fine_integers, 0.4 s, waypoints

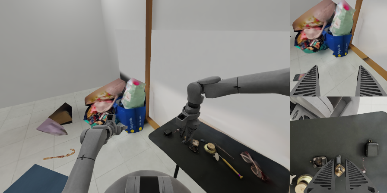R 367 -216 34, 0 1 -100, 82 58 1, 32. L 517 221 -32, 77 -3 -63, -1 -100 4, 119. Base. Camera -124 24 602, 87 0 -50, 0 -100 1
36661,-21595,3357,-14420,-27887,-177,3195,51717,22139,-3250,28037,186,13287,11913,0,0,0

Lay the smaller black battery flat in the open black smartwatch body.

36866,-21615,2591,-14405,-27933,-153,3368,51715,22141,-3245,28034,186,13295,11913,-5,-4,0
